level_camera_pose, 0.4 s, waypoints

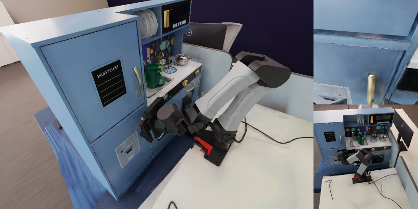R -74 518 434, -79 35 50, 53 0 85, 67. Camera 599, -4 65 76, 100 6 0
R482629359421535550553500585067

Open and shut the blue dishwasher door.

R495634356423539550554497584066
